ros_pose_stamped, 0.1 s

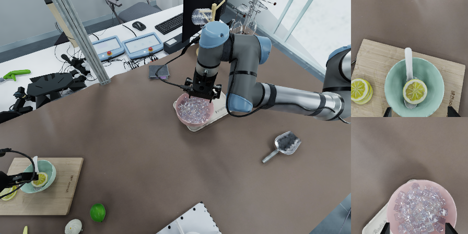R 453 -330 216, 0 0 -100, 74 67 0, 87. L 531 421 138, 20 -5 -98, -27 -96 -1, 87. Camera 153 -21 799, 42 -26 -87, -52 -85 0
right_pose: {position: {x: 0.4531, y: -0.3304, z: 0.2156}, orientation: {x: -0.405, y: -0.914, z: 0.000, w: 0.003}}
right_gripper: {position: 0.0871}
left_pose: {position: {x: 0.5309, y: 0.4211, z: 0.1376}, orientation: {x: 0.986, y: -0.135, z: 0.102, w: 0.011}}
left_gripper: {position: 0.0870}

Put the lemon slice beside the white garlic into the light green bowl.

right_pose: {position: {x: 0.4532, y: -0.3302, z: 0.2157}, orientation: {x: -0.405, y: -0.914, z: 0.001, w: 0.003}}
right_gripper: {position: 0.0876}
left_pose: {position: {x: 0.4890, y: 0.4215, z: 0.1943}, orientation: {x: 0.991, y: -0.135, z: 0.002, w: 0.001}}
left_gripper: {position: 0.0871}
